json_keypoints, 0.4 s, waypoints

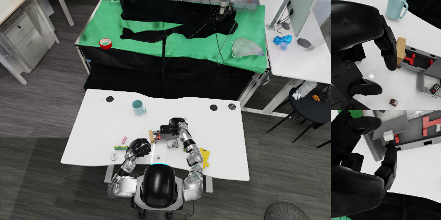R 380 -49 120, -30 23 -93, 89 42 -18, 39, tips -10 61 132, -10 110 130, -48 45 63. L 257 89 107, -6 -62 -78, -100 7 3, 35, tips 5 -67 132, 5 -106 131, -40 -46 63. Camera -133 -16 1255, 51 1 -86, 5 -100 2
{"right": {"points": [415.7, -76.7, 231.5, 353.4, -61.2, 125.8, 405.9, -36.6, 114.9], "thumb": [-10.3, 61.3, 131.8], "index": [-10.0, 110.5, 130.3], "middle": [-47.7, 45.4, 62.5]}, "left": {"points": [264.6, 163.2, 200.6, 230.0, 90.8, 107.2, 284.6, 87.2, 105.8], "thumb": [4.8, -66.8, 131.8], "index": [5.2, -106.3, 130.8], "middle": [-40.0, -46.1, 63.0]}}

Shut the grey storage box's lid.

{"right": {"points": [413.5, -71.5, 216.4, 362.4, -54.9, 107.1, 399.3, -38.2, 100.2], "thumb": [-9.3, 68.0, 130.6], "index": [-8.4, 104.6, 129.2]}, "left": {"points": [264.8, 163.2, 200.6, 227.5, 91.0, 107.4, 287.3, 87.0, 105.8], "thumb": [4.9, -67.6, 131.7], "index": [5.3, -105.9, 130.7]}}
